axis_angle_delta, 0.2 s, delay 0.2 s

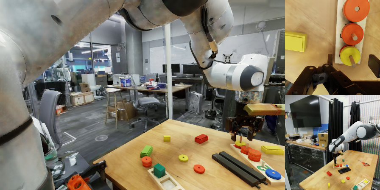R 717 -145 51, 1 2 -100, -75 66 0, 61. Camera 43 -293 366, 64 74 -20, 76 -65 -3

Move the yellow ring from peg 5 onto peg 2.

position: -0.1 0.2 -1.2; rotation: -0.45 0.58 -0.68 1.8; gripper: 6.2
